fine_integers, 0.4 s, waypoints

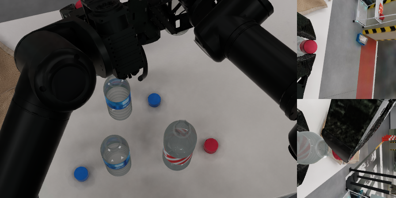R 631 15 122, 22 85 -47, 97 -25 0, 59. L 629 5 234, 78 13 -61, 16 -99 0, 30. Camera 154 7 824, 40 -11 -91, -26 -96 0
63064,1500,12176,-17913,-13830,-10696,5946,62889,468,23432,-27498,-2137,-13453,3024

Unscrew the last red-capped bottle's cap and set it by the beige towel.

63066,1488,12173,-18053,-13695,-10716,5174,62524,2752,24120,-27480,-2170,-13460,1865
